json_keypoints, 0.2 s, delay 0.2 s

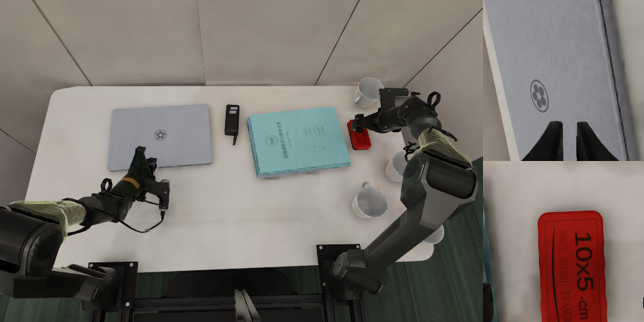R 432 -457 85, 36 2 -93, 2 -100 -1, 88. L 317 208 72, 75 -20 -63, -61 14 -78, 8. Camera -8 1 864, 38 -6 -92, -4 -100 5
{"right": {"points": [388.7, -459.6, 196.8, 431.4, -403.3, 85.9, 433.5, -510.9, 84.3]}, "left": {"points": [226.6, 232.8, 147.7, 307.9, 210.4, 61.2, 325.4, 206.6, 83.3]}}

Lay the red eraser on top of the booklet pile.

{"right": {"points": [388.6, -459.5, 196.8, 431.2, -402.9, 85.8, 433.3, -511.1, 84.2]}, "left": {"points": [219.6, 240.1, 128.4, 294.1, 220.3, 35.3, 312.9, 215.2, 55.9]}}
